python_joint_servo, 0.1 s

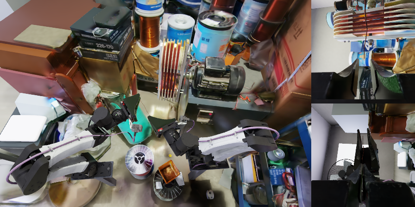R joints 86 63 18 60 59 81, 147 -16 766, 89 44 13, 9 13 -99, 1. L joints -44 61 25 43 19 95, 250 40 781, 45 -88 11, 16 -4 -99, 24. Camera -195 -12 1396, 55 -4 -83, -7 -100 0
right.servo_j([1.507, 1.107, 0.321, 1.044, 1.030, 1.421])
right.gripper.move(0.001)
left.servo_j([-0.764, 1.064, 0.428, 0.746, 0.329, 1.662])
left.gripper.move(0.024)

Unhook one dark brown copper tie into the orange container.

right.servo_j([1.598, 1.115, 0.243, 1.179, 1.131, 1.339])
right.gripper.move(0.000)
left.servo_j([-0.712, 0.910, 0.345, 0.673, 0.413, 1.658])
